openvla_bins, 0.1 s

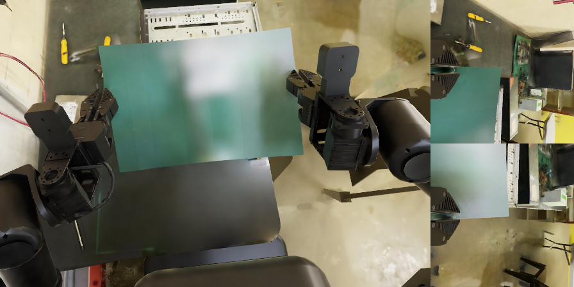R 186 -149 635, -7 -55 83, 99 -11 1, 9. L -243 -102 617, -7 -69 72, 99 -11 0, 9. Camera 817, 0 -32 -95

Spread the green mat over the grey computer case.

126 113 124 125 129 128 0 127 113 123 126 128 128 0
